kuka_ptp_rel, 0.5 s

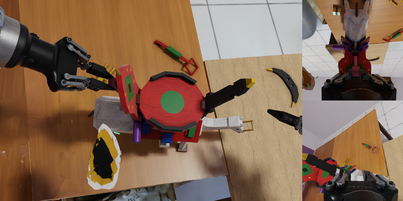R joints -26 15 -20 119 128 -18 19, 490 -142 251, 58 60 -56, 8 -72 -69, 28. L joints -36 -40 84 -61 114 10 -78, 541 187 285, -9 -81 -59, 100 -10 -1, 17. Camera 294 213 872, 34 -16 -93, -6 -99 14

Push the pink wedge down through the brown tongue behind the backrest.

R: GRIP(28.6)
L: PTP_REL {A1 -1.32, A2 0.13, A3 0.80, A4 -3.15, A5 2.11, A6 -2.28, A7 2.86}
L: GRIP(0.0)
